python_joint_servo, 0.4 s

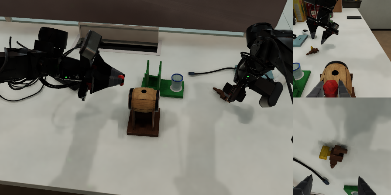R joints 4 130 115 -51 -8 122, 539 -248 70, 37 15 -92, -84 47 -26, 54. L joints -10 116 84 -10 74 41, 429 65 175, 4 -98 -18, -100 -5 0, 17. Camera -37 -53 611, 68 7 -73, 11 -99 0
right.servo_j([0.073, 2.277, 2.012, -0.890, -0.140, 2.127])
right.gripper.move(0.054)
left.servo_j([-0.178, 2.019, 1.463, -0.167, 1.285, 0.721])
left.gripper.move(0.017)

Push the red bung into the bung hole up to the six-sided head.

right.servo_j([0.065, 2.338, 2.089, -0.921, -0.146, 2.274])
right.gripper.move(0.053)
left.servo_j([-0.179, 2.021, 1.457, -0.158, 1.296, 0.719])
left.gripper.move(0.003)
